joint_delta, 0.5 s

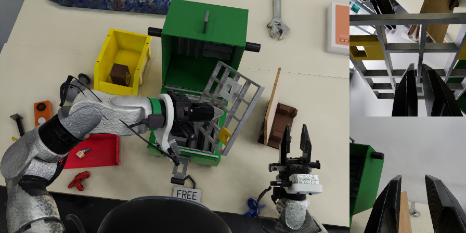R joints -13 -56 39 13 18 -68 -42, 293 -218 180, 83 11 54, 3 -99 15, 22. L joints -76 49 -39 -6 60 -46 -13, 298 -54 220, 28 -89 -37, 71 45 -55, 4. Camera 81 -3 683, 40 4 -92, 11 -99 0

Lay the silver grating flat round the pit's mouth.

R506494501505510502499501 L326419323614234509059496
